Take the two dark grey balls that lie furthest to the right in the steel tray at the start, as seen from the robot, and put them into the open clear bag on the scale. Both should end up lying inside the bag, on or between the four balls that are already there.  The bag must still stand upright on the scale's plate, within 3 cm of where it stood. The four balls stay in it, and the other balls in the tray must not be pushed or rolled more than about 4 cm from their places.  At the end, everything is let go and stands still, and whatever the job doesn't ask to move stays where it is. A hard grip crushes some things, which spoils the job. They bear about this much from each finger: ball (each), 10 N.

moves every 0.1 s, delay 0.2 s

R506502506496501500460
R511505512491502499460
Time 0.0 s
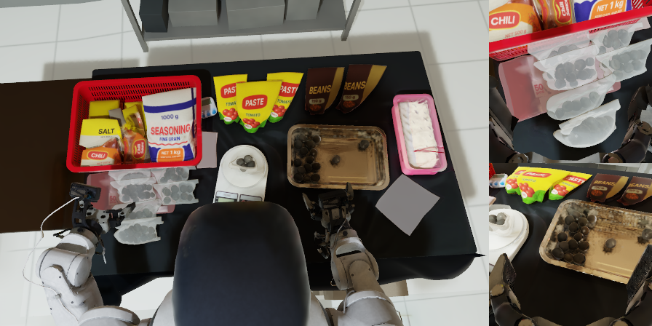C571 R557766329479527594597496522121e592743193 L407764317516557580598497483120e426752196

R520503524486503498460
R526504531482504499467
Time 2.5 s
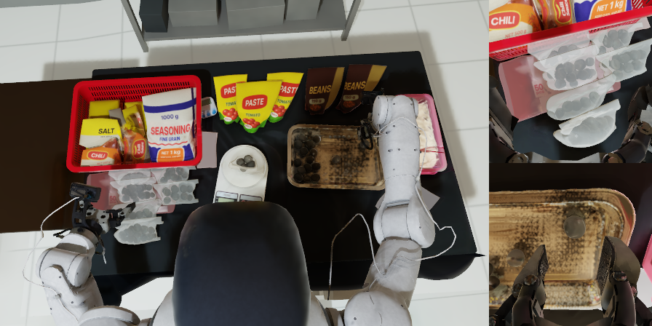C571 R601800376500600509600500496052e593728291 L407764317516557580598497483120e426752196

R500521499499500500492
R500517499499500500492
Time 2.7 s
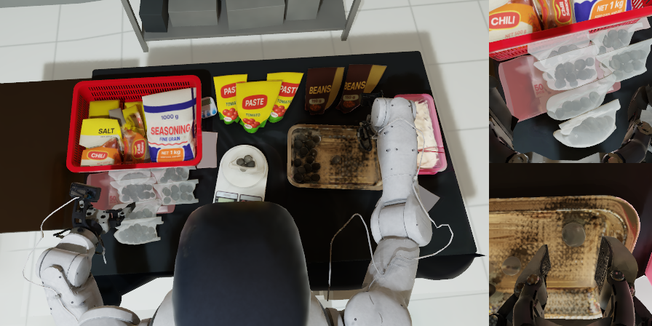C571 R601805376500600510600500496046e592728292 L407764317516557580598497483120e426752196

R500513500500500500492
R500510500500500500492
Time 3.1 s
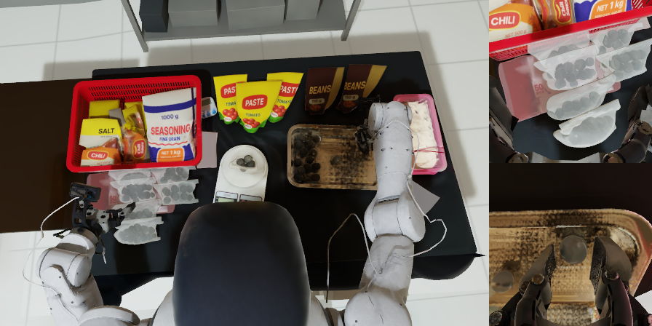C571 R601811376500600509600500497035e589728294 L407764317516557580598497483120e426752196

R500500501500500500493
hold
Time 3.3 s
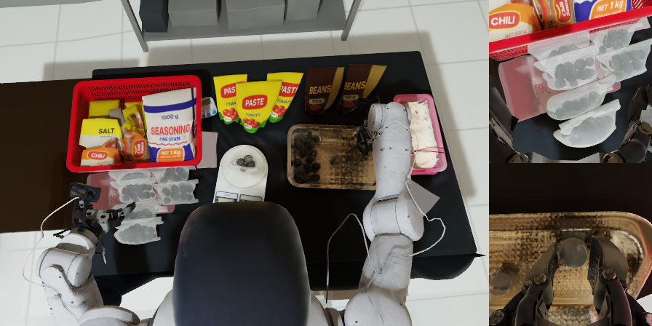C571 R601811376500600509600500496029e588728294 L407764317516557580598497483120e426752196

hold
hold
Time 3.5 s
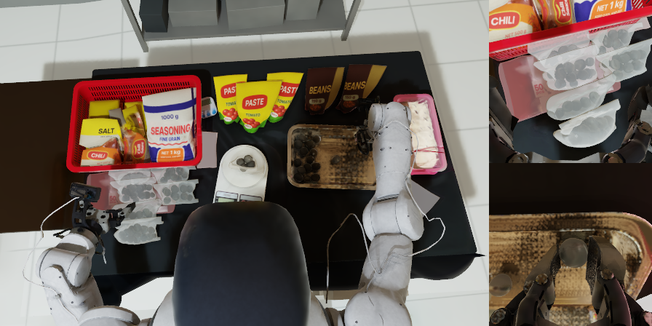C571 R601811376500600509600500496027e588728294 L407764317516557580598497483120e426752196

hold
R500491500
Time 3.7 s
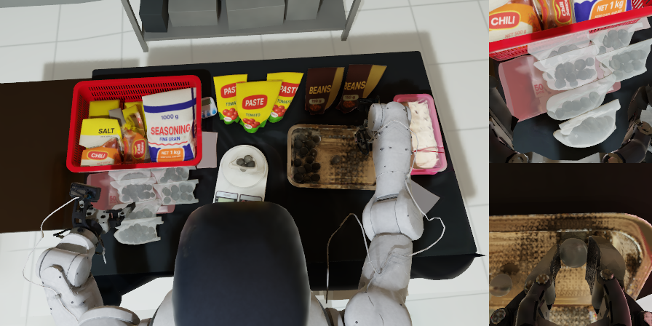C571 R601811376500600509600500496027e588728294 L407764317516557580598497483120e426752196

R500483500
R500472500
R499464499500499500500
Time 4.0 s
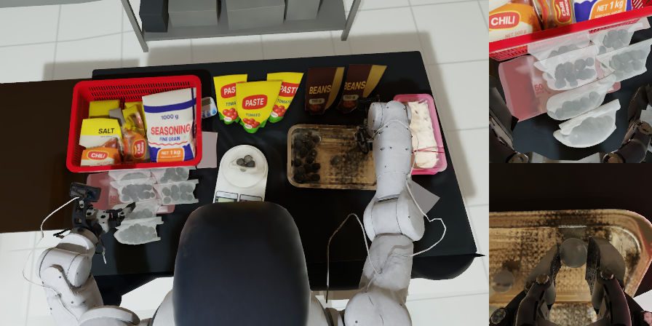C571 R601807376500600509600500497027e590728293 L407764317516557580598497483120e426752196

R489456499
R480453497500499500500
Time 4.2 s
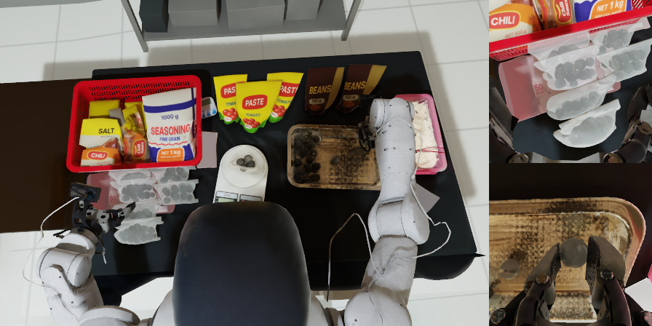C571 R601800376501600508600500497027e593728292 L407764317516557580598497483120e426752196

R466463495
R462473492499497498500
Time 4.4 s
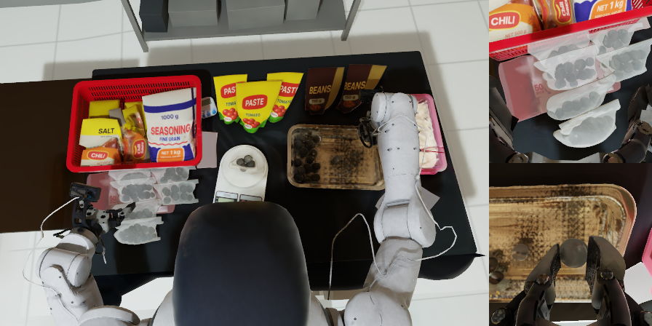C571 R595791375499600508600502497027e597726290 L407764317516557580598497483120e426752196

R453486489499496498500
R452494490500497498500
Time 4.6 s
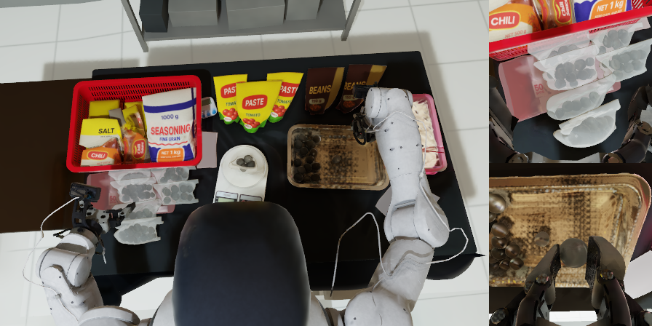C571 R587785373499600507600501498027e600722290 L407764317516557580598497483120e426752196

R448499489
R446500489499497500500
